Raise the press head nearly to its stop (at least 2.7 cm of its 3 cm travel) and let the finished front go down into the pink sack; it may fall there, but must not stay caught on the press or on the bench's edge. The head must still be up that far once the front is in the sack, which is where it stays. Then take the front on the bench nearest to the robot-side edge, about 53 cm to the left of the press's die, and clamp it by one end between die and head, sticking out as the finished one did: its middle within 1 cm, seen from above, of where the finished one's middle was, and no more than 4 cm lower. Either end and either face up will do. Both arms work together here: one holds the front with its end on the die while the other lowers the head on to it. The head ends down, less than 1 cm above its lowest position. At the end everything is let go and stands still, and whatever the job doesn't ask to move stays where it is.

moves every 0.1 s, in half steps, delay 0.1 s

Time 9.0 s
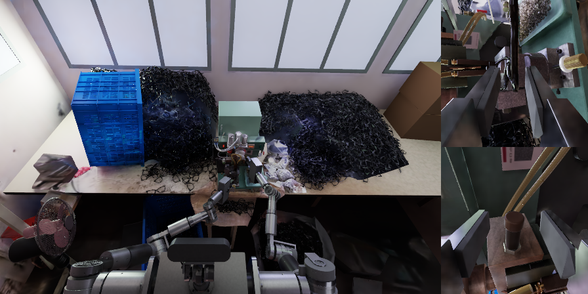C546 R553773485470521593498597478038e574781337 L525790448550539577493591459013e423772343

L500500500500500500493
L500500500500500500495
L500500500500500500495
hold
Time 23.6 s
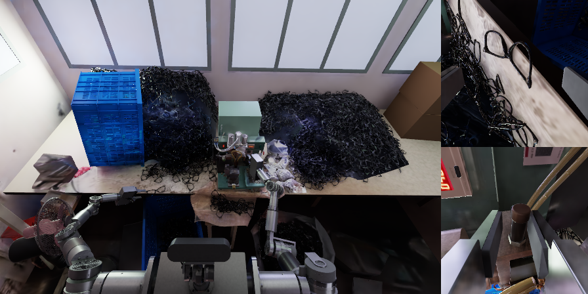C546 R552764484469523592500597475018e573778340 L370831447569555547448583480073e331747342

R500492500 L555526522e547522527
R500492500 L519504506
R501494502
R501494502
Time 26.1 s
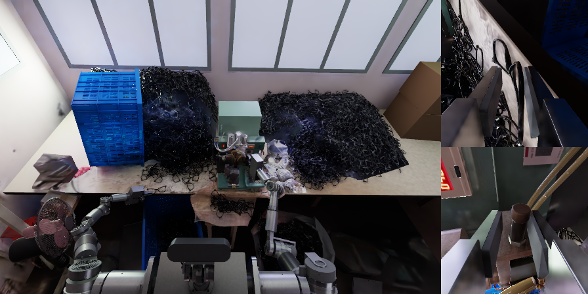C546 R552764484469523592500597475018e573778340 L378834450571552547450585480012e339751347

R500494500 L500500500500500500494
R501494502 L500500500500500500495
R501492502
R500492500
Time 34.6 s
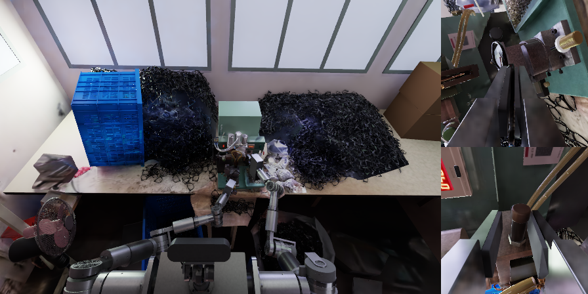C546 R552764484469524592500597475019e573779340 L526790445536543583469589468003e427765349

R501494502
R500494500
R500494500
R501494502
R501492502
R500494500
R500506500
R501516502
R501516502
R500520500
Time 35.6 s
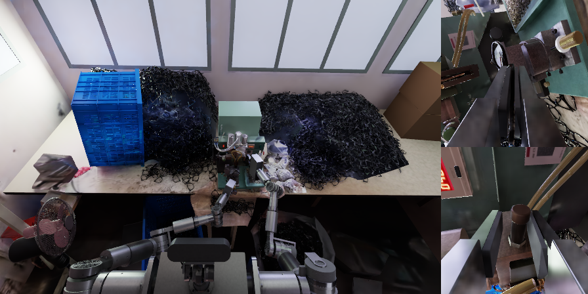C546 R552764484469522593499597477018e573779339 L526790445536543583469589468003e427765349

R500526500
R502526499
R501524497
R499524498
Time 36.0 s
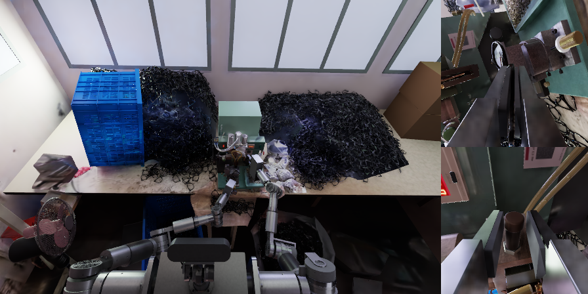C546 R553766485469519593498598479017e573780339 L526790445536543583469589468003e427765349

R500522500
R500522500
R499520498
R499518498
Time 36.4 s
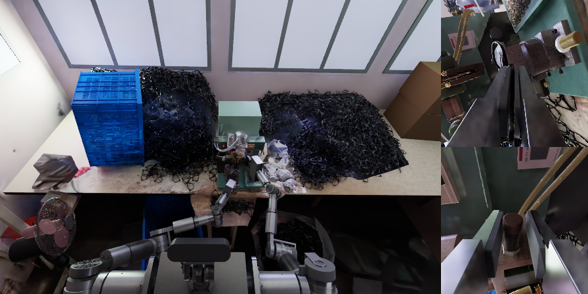C546 R553769485470519593498598479017e574780338 L526790445536543583469589468003e427765349

R499518498
R499518498
R500516500
R499516498
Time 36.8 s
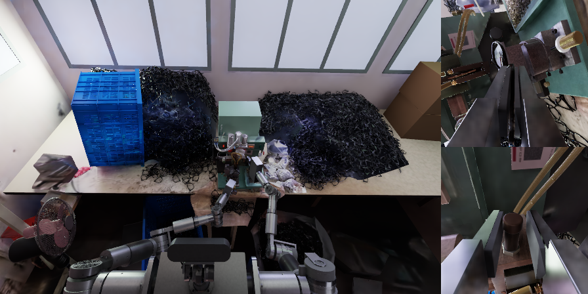C546 R553771485470519593498598479017e574781337 L526790445536543583469589468003e427765349

R499514498
R499512498
R499512498
R500512500
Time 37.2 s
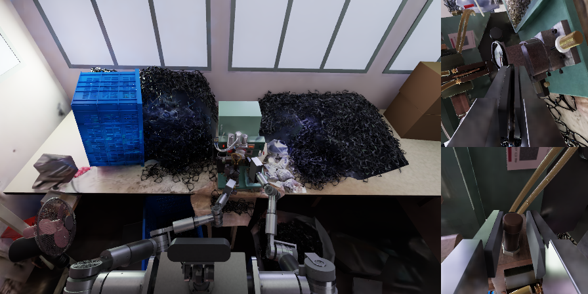C546 R553772485470519593498598479017e574781337 L526790445536543583469589468003e427765349

R499512498
R499512498
R499512498
R499512498
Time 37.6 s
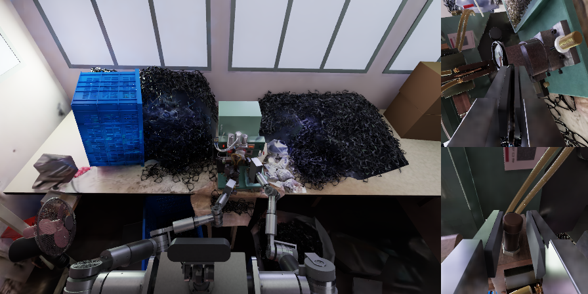C546 R553773485470519593498598480017e575781336 L526791445536543583469589467003e427765349

R500512500
R502514499
R501514497
R499514498
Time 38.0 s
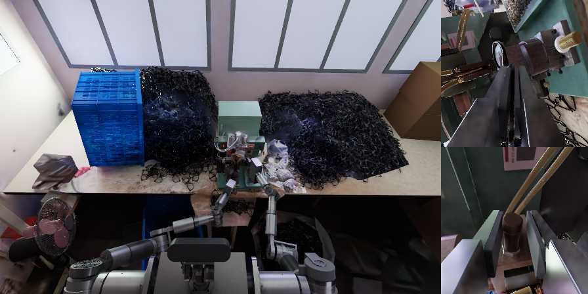C546 R553773485470518593498598480017e575781336 L526791445536543583469589467003e427765349

R499514498
R501514497
R499514498
R499512498
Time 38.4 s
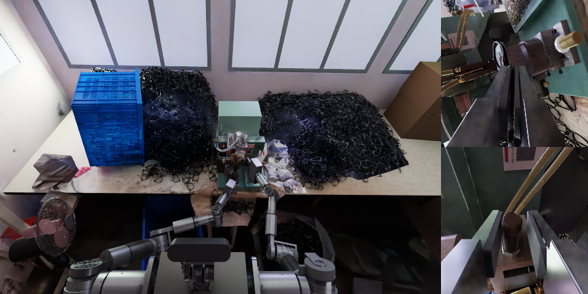C546 R553774485470518594498598481017e575781336 L526791445536543583469589467003e427765349

R499512498
R501512497
R501510497
R499510498
R499512498
R499512498
R501512497 L500500500500500500534
R501512497 L500500500500500500534
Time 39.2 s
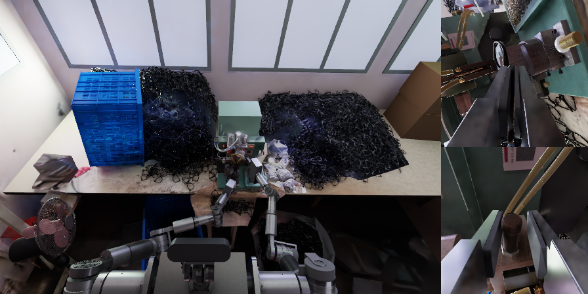C546 R553774485470518594498598480018e575781336 L526790445537543583469589468021e427765349

R499510498 L500500500500500500515
R499510498
R499510498
R499510498
R501510497
R501510497
R499510498
R499510498
R499512498
R499510498
R499510498
R499510498
R500506496500500500533 L498496494
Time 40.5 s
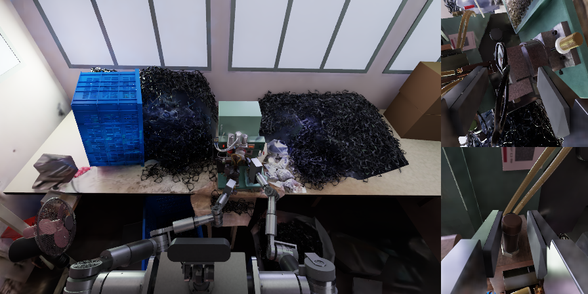C546 R553774485470518594498598480018e575782336 L526790445537543583469589468036e427765348

R502500495500500500533 L496492489
R503494486497500499513 L494488485e508526469
R507490478 L493488481e509532462
R509488478 L493494475
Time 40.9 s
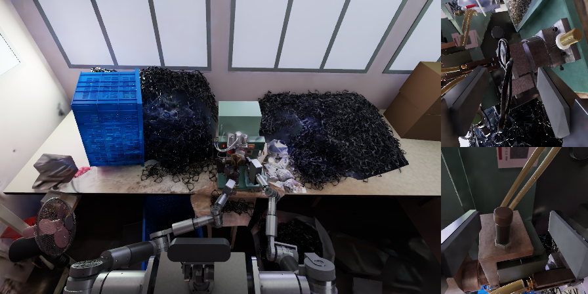C546 R553774482469520593500598479051e575783334 L525788442536543583469589467036e427768346

R508492480 L494492479
R506492481 L494492483
R504496488 L496496489e506514481
R505498490 L496494491e509514478
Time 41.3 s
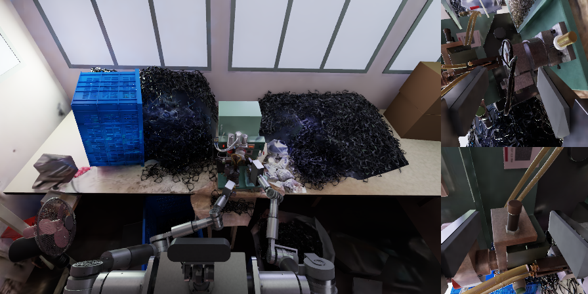C546 R554772479469520593500598479051e575784332 L523786439536542583469589468036e427771342

R503498486 L497496486
R503496486 L497494486
R504496488 L496492489
R504498488 L496494489
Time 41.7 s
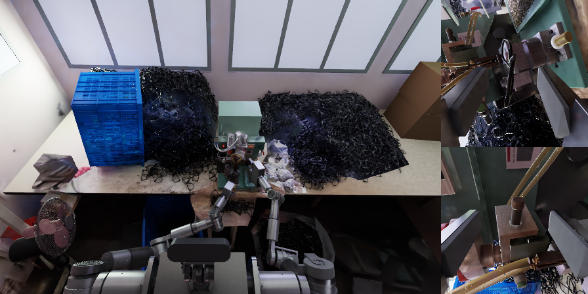C546 R555770476469520593500598479051e575785330 L523784436536543583470590467036e427773340

R503500490 L496496491
R503500490 L497496493e505510485
R503498490 L497496493e507510485
R504500492 L497498493
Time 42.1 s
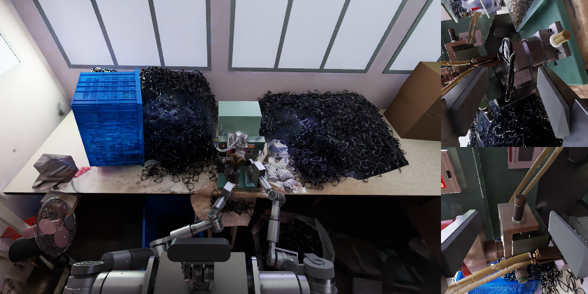C546 R556769474469520593500598479051e575786329 L522783434536543583469589467036e427774338

R502500495 L497498493
R502500495 L498498494
R502500493 L498498494
R502502493 L499496496
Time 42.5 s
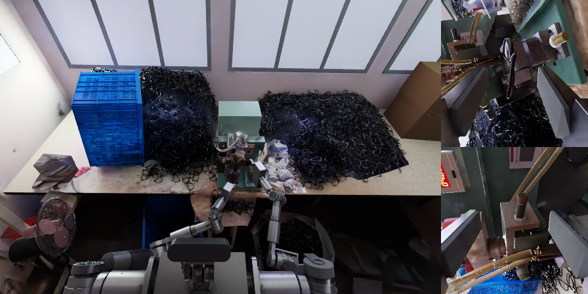C546 R556769473469520593500598479051e575786329 L522782433537543583470590467036e427775337

R500502496 L499498496
R501502497 L499498496
R502502495 L499498496
R502502495 L499498496
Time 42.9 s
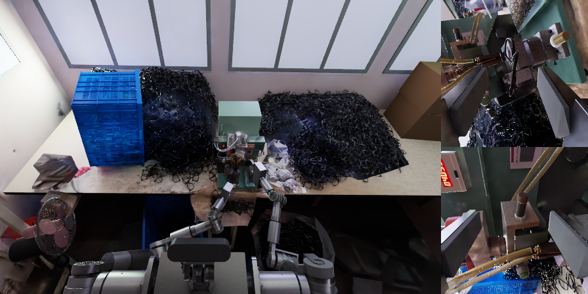C546 R556768472469520593500598479051e575786328 L521781433537542583470590467036e427775337

R500500496 L499500496
R500500496 L499500496e507506489
R502502495 L498498494e507506489
R502502495 L498500494
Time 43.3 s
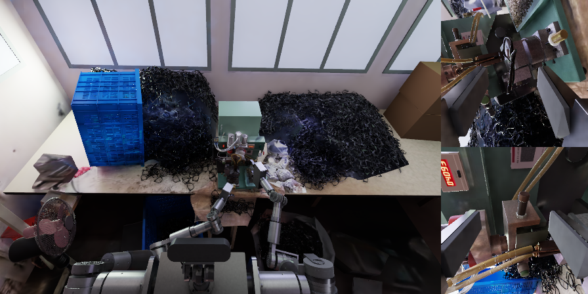C546 R557768471469520593500598479051e575786328 L521782432536543583470589467036e427776336

R500502496 L500498496
R501502497 L499498496
hold
hold
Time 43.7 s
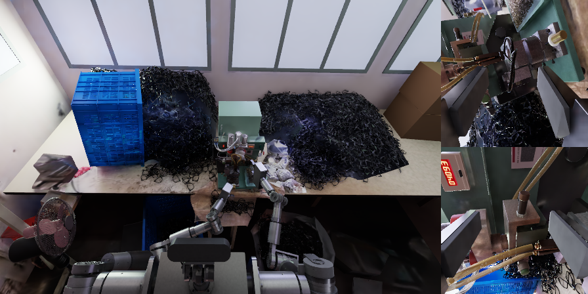C546 R557767471469520593500598479051e575787327 L520781431536543583470589467036e427776335

hold
hold
hold
hold
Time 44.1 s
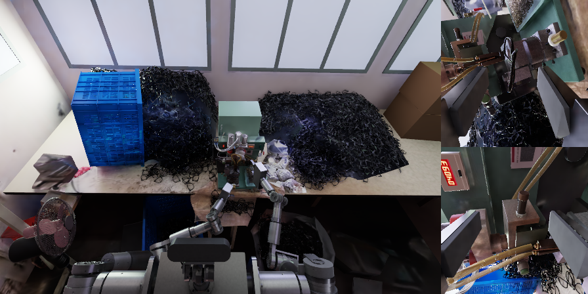C546 R557768470469520593500598479051e575787327 L520781431536543583470589467036e427776335

hold
hold
hold
hold
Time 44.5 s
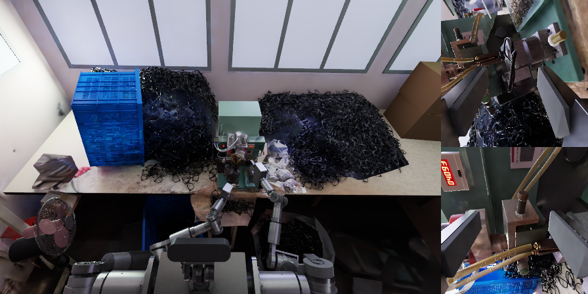C546 R557768470469520593500598479051e575787327 L520781431536543583470589467036e427776335

hold
hold
hold
hold
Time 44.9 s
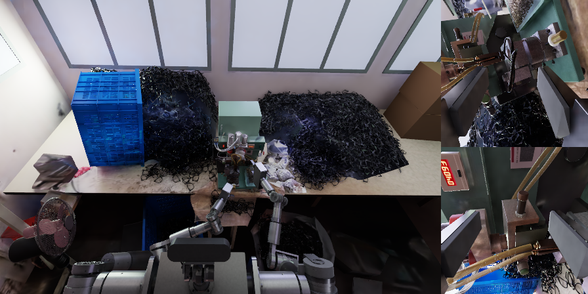C546 R557768470469520593500598479051e575787327 L520781431536543583470589467036e427776335

done
